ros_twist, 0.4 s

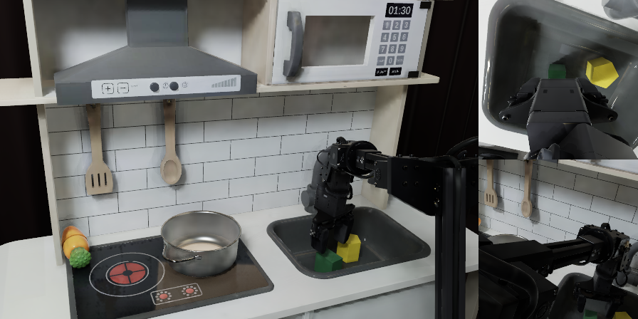R 359 -115 3, 4 1 -100, 26 -97 0, 45. Camera -199 326 419, 84 -40 -37, -41 -91 4

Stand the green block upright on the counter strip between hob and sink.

twist: {linear: {x: 0.004, y: -0.001, z: -0.055}, angular: {x: 0.00, y: 0.00, z: 0.00}}
gripper: {position: 0.042}
